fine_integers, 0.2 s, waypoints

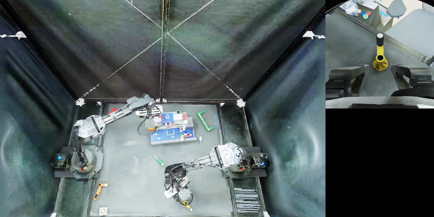R -207 -122 59, -57 -42 -71, -58 81 -1, 39. L 245 76 179, -1 1 -100, 11 -99 -1, 60. Camera -204 28 1219, 43 -3 -90, -1 -100 3
-20721,-12171,5915,7231,-22636,3131,3907,24478,7566,17898,-31269,-1720,88,6000

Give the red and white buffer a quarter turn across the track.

-20695,-12158,5919,7212,-22643,3137,4031,24573,7575,17438,-31272,-1721,67,5994
